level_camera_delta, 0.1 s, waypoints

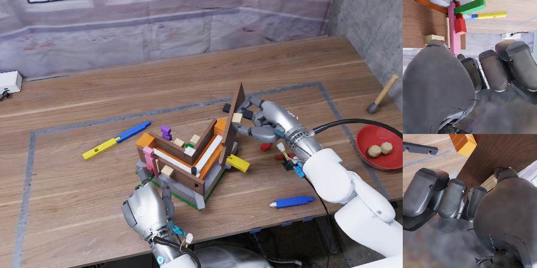R 90 641 480, -76 58 30, -30 10 -95, 24, tips -31 -141 247, -30 -175 249, -8 -135 151, 11 -139 143, 32 -146 135. L -113 725 356, 1 61 79, -80 -47 37, 26, tips -21 150 239, -20 183 240, 0 141 147, 18 144 139, 35 150 128. Camera 883, 0 83 56, 100 0 0

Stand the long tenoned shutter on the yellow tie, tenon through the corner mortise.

R505550485497522525476t500500500i500500500m500500500 L500499500500500500499i500500500r500500500
